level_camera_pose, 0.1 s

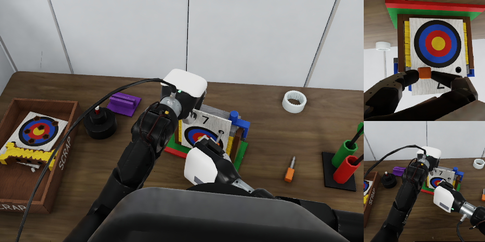R 74 671 428, 22 44 87, -96 -4 26, 16, tips -5 125 180, -4 159 176, -14 122 115, -33 124 111, -52 128 109. L 32 641 516, 21 97 15, 41 -22 88, 4, tips 9 133 173, 7 155 172, 17 123 114, 36 124 110, 55 128 108. Camera 815, 0 79 61, 100 0 0
R518668357522544587404496526016t500500500i500500500m500500500r500500500l500500500 L508660379521597515541478588004t500500500i500500500m500500500r500500500l500500500

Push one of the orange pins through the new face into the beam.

R519667359522543588404495527000 L508660379521597515541478588000
